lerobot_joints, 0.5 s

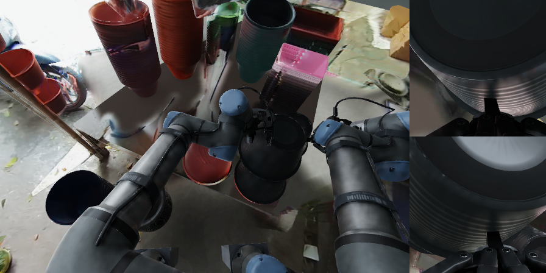R joints -119 -95 -108 -62 118 -112, 449 -459 409, 30 37 -88, 95 -16 26, 0. L joints -112 -102 -104 -44 69 77, 489 -236 409, 16 -44 -88, -95 16 -26, 0. Camera 126 -4 1070, 47 -4 -88, -4 -100 2
{"right_j1.pos": -118.9, "right_j2.pos": -94.7, "right_j3.pos": -108.3, "right_j4.pos": -61.8, "right_j5.pos": 118.3, "right_j6.pos": -112.1, "right_grip.pos": 0, "left_j1.pos": -111.7, "left_j2.pos": -101.6, "left_j3.pos": -104.1, "left_j4.pos": -44.5, "left_j5.pos": 69.2, "left_j6.pos": 76.6, "left_grip.pos": 0}

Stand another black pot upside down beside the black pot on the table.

{"right_j1.pos": -115.2, "right_j2.pos": -100.4, "right_j3.pos": -101.2, "right_j4.pos": -63.0, "right_j5.pos": 118.7, "right_j6.pos": -111.5, "right_grip.pos": 0, "left_j1.pos": -109.7, "left_j2.pos": -104.9, "left_j3.pos": -99.7, "left_j4.pos": -44.8, "left_j5.pos": 69.2, "left_j6.pos": 75.2, "left_grip.pos": 0}
